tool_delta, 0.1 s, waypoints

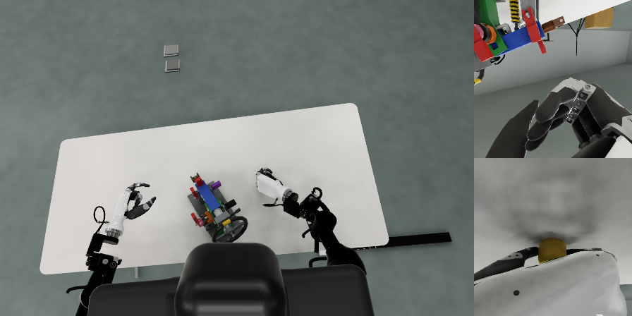R 105 1214 466, 5 81 59, -100 0 7, 30, tips -36 119 222, -30 166 204, -40 120 159, -60 125 150, -80 130 142. L -299 1015 340, 85 1 53, -53 -4 85, 41, tips 36 116 225, 30 173 207, 41 123 159, 61 128 151, 82 135 145. Camera 1224, -1 91 41, 100 2 0

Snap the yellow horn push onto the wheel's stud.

R499502499500500500470m500500500l500500500 L500500500500500500503t500501500i500500500
